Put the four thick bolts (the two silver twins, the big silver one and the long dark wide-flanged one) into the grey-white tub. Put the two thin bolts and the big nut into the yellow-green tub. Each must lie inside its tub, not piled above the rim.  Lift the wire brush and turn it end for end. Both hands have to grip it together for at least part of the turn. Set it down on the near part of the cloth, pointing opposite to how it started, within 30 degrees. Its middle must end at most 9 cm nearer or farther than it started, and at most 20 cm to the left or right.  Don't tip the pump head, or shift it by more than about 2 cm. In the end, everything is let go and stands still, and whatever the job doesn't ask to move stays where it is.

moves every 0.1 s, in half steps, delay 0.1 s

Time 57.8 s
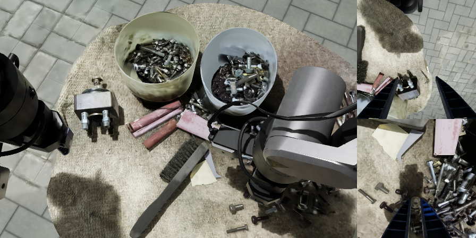C569 R540685290501600500545499589017e587583261 L447658298499600500402499521069e389571272

R501470504
R501488504
hold
hold
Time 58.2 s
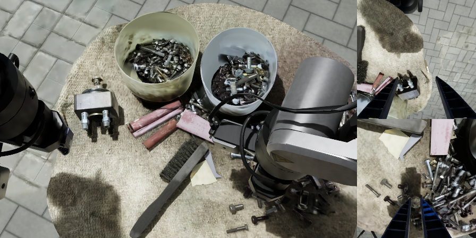C569 R540680290501600501545499589016e587580260 L447658298499600500402499521069e389571272

R500496502
R500496502
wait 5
R484484520502504502490
R466466540505506503490
R446450561507508505490
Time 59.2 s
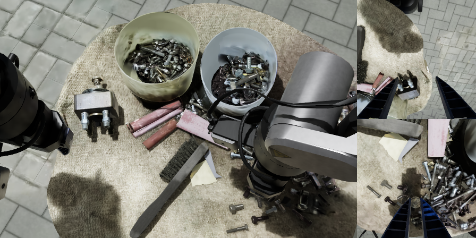C569 R538677292500600501547499588016e586579261 L447658298499600500402499521069e389571272

R440444569507510505490
R435440574509510504490
R435440574509510504490
R443452566509508504490
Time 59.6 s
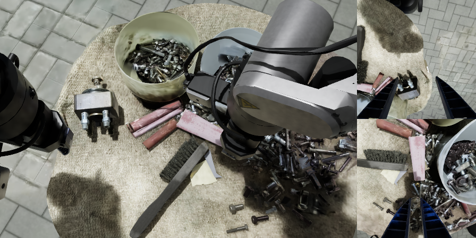C569 R526666306498600506553496584016e577576266 L447658298499600500402499521069e389571272

R451462556507508505490
R454468549505508503490
R472482531504504501490
R471488533505504503490
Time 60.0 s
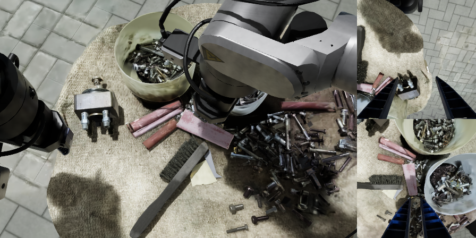C569 R516659316496599511558494581016e567574270 L447658298499600500402499521069e389571272

R459490546505506503490e449492511
R455488547505506503490e441492513
R460494552506506501490
R455498555505508503490
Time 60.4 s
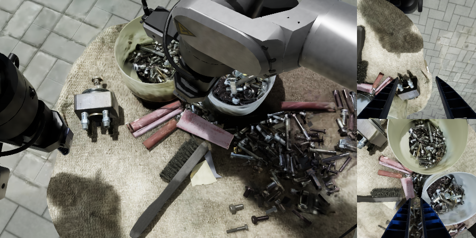C569 R509656325494599514562492578016e558574272 L447658298499600500402499521069e389571272

R465500537502506502490
R467502536504504501490
R459506546505506503490
R453520547507508505490
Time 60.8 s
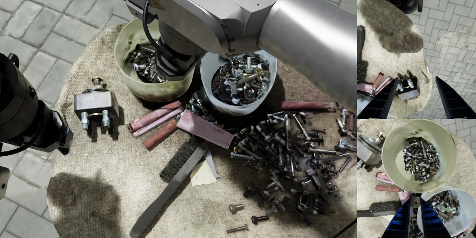C569 R501656334493598517565491576016e547577274 L447658298499600500402499521069e389571272

R458532542507510505490
R470546531505508503490
R479554525505508503490
R487560517502506502490
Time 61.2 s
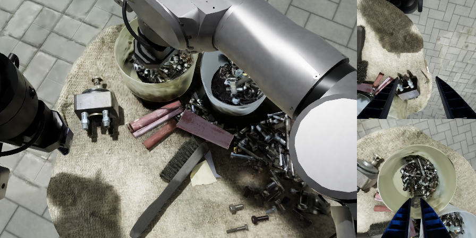C569 R493664343491597523570489571016e534586274 L447658298499600500402499521069e389571272

R492562510502506502490
R494560508504506501490
R495558505502506502490
R494536501500504502514
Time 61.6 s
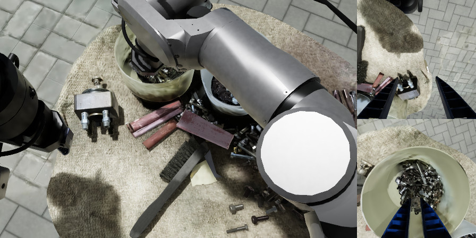C569 R491674345491596526573489568016e531592274 L447658298499600500402499521069e389571272

R500514500500500500510
R502504502500500500507
hold
R500504498
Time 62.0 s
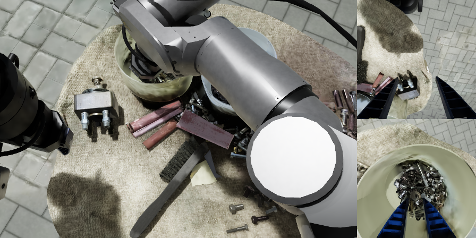C569 R491676345491596526574489567026e530594273 L447658298499600500402499521069e389571272

R497504497
R500482492
R504462489
R510436488
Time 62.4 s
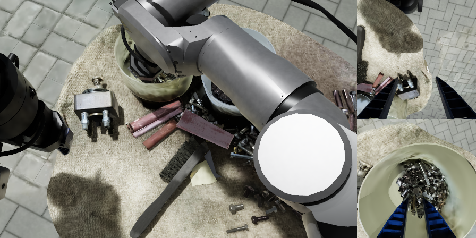C569 R491675344490596526574490566026e532592274 L447658298499600500402499521069e389571272

R508424482
R507434484
R506448488
R503474493
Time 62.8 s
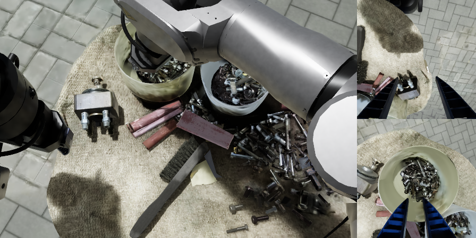C569 R493662341491596526574489567026e539582274 L447658298499600500402499521069e389571272

R500490500
hold
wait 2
R510494479499488496492
R519486459497478495492
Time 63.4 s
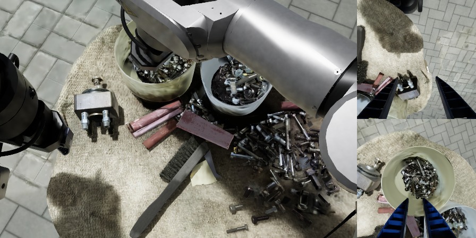C569 R493659339491596526573489568024e542579274 L447658298499600500402499521069e389571272

R529484448497476495500
R530488442497478495500
R531494438497478495500
R533498435497478495500
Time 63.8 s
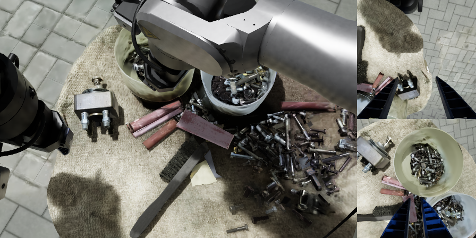C569 R499657328491597521560488579019e552574273 L447658298499600500402499521069e389571272

R522500460497486497500
R522500460497486497500
R529500444497480497500
R529500444497480497500e546496488
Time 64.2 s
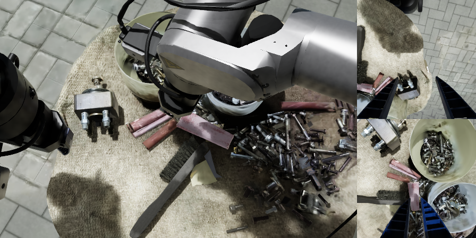C569 R504656318491598518549489586019e561571271 L447658298499600500402499521069e389571272

R527506445497480495500e541502489
R529514438495476495500
R531516438495476495500
R530522442495478495500
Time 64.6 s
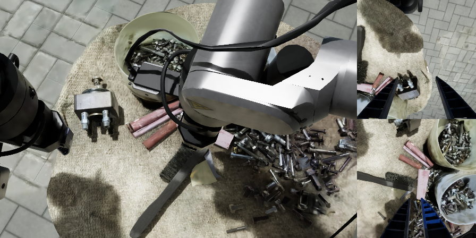C569 R510657306492599514534489593019e569570268 L447658298499600500402499521069e389571272

R530530440495476495500
R530532442495478495500
R530536442495478495500
R530538442495476495500
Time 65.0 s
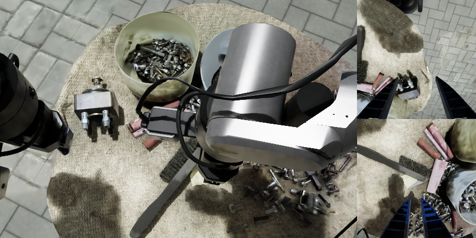C569 R515663295494599510518491598019e575571265 L447658298499600500402499521069e389571272

R529538444495478495500
R527538445495478495500
R528540441495476495500
R521530454495484497500
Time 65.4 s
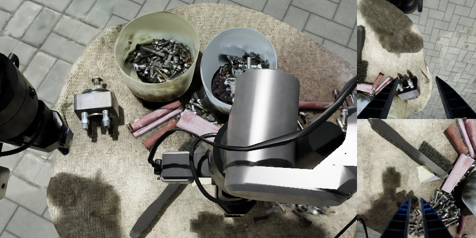C569 R521670284496600507500493600019e580573264 L447658298499600500402499521069e389571272

R520526461495486497500
R519524465497486497500
R516522464495488497500
R512520471495490497500
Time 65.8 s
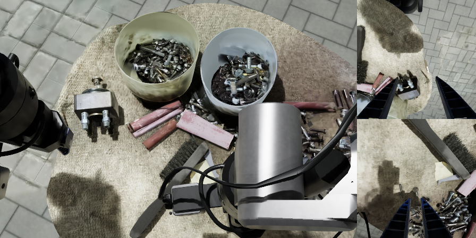C569 R525675276498600504489496599019e582575263 L447658298499600500402499521069e389571272

R511518477498490498500
R509514477498492498500
R508512480498494498500
R506508488
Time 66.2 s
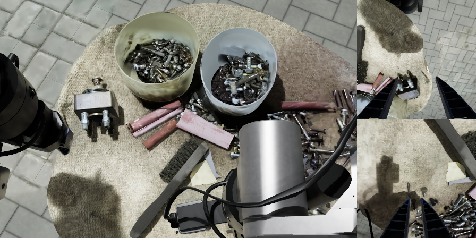C569 R527678272499600502483498599019e583576263 L447658298499600500402499521069e389571272

R506508488498496500500
R506508488
R505508487498496498500
R505508487
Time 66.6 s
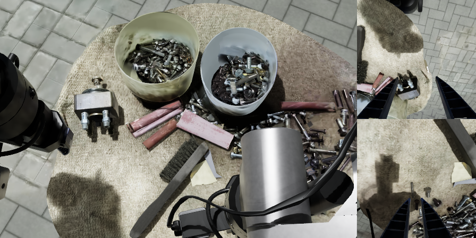C569 R528679270500600502480498598019e583576263 L447658298499600500402499521069e389571272

R504508491e506514499
R503506493e506514499
R499502496
hold
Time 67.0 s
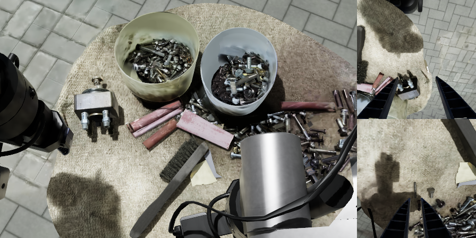C569 R528680269500600501479499598019e584578263 L447658298499600500402499521069e389571272

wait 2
R502522498
R502542500500498500500
R501542496
R499534494
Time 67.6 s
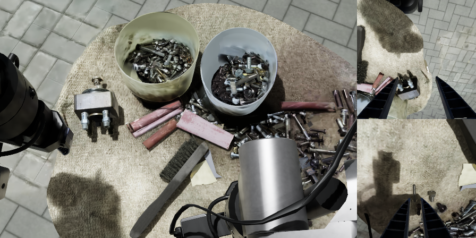C569 R529684269500600502478498598019e584581263 L447658298499600500402499521069e389571272

R499526496e502534502
R499524496e504534501
R498514498498500500482
R498504498500500500482
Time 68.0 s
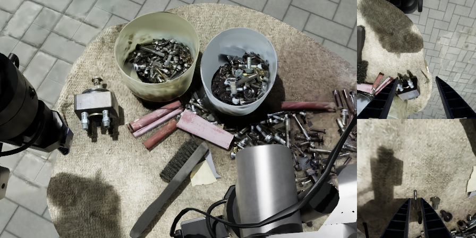C569 R529689269500600501478499598013e584586264 L447658298499600500402499521069e389571272

R500502500500500500494
R500502498
hold
hold
